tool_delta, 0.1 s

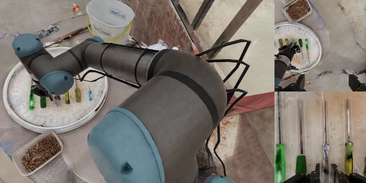R -256 726 368, 1 100 -1, 97 0 24, 26. L -422 348 197, -12 88 46, -97 0 -25, 87. Camera 759, 11 86 50, 99 -13 0

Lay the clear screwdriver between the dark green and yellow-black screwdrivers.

R499501499500500500505 L500500500500500500501
